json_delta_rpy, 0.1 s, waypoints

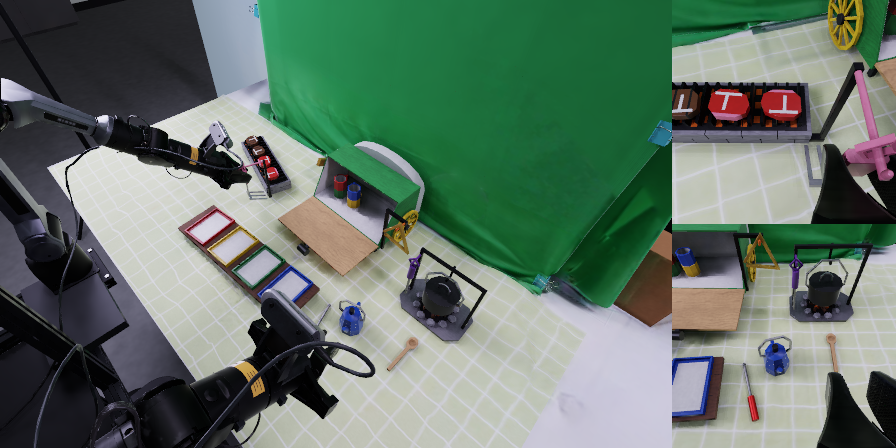R 251 -289 218, 83 2 -56, 3 -100 1, 20. L 418 208 113, 74 -20 -64, -27 -96 -1, 22. Camera 125 -444 698, 45 48 -75, 74 -68 0

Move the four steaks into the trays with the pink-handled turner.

{"right": {"position": {"x": 0.9, "y": -0.7, "z": -2.9}, "rotation": {"roll": -0.1, "pitch": 0.4, "yaw": 0.8}}, "left": {"position": {"x": -9.9, "y": 2.5, "z": -1.1}, "rotation": {"roll": 0.1, "pitch": 0.0, "yaw": -0.2}, "grip": 0.00}}
